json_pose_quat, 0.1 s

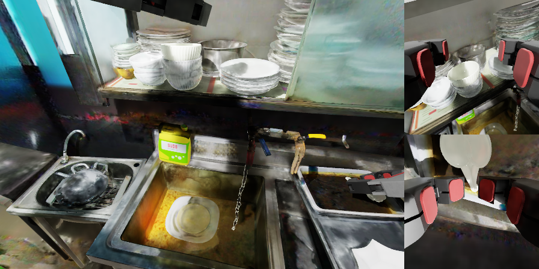R 635 -597 290, 64 8 -77, -25 96 -11, 3. L 618 53 863, 84 -51 -21, -55 -79 -28, 106. Base. Head 0 35. Camera 131 0 876, 81 1 -58, 1 -100 0
{"right": {"position": [0.635, -0.597, 0.290], "rotation": [0.341, -0.140, 0.930, -0.009], "gripper": 0.003}, "left": {"position": [0.618, 0.053, 0.863], "rotation": [0.080, 0.713, -0.314, 0.622], "gripper": 0.106}, "base": [0.000, 0.000, 0.000], "head": [0.000, 0.618]}

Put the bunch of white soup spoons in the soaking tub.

{"right": {"position": [0.636, -0.597, 0.281], "rotation": [0.344, -0.140, 0.929, -0.010], "gripper": 0.000}}
